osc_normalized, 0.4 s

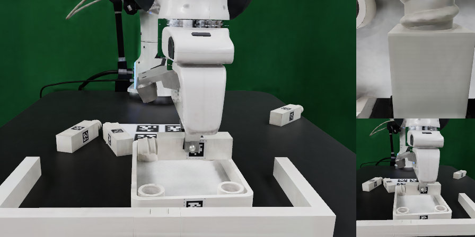R 557 4 78, 1 0 -100, -100 0 -1, 30. Camera 1019 -65 239, -95 11 -28, 11 99 2

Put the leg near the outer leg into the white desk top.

[-0.002, 0.001, -0.022, 0.000, 0.000, 0.000, 0.63]
